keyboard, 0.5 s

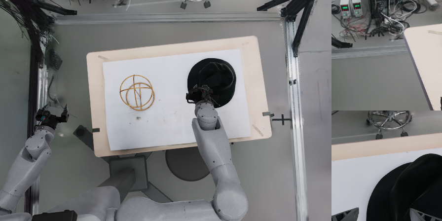R 162 1124 219, 4 71 70, 100 0 -6, 35. L -533 1216 140, 2 59 81, 100 3 -5, 83. Camera 1391, 0 100 10, 100 0 0

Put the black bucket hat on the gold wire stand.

R> d77 f29 w14 i1 e3 z7
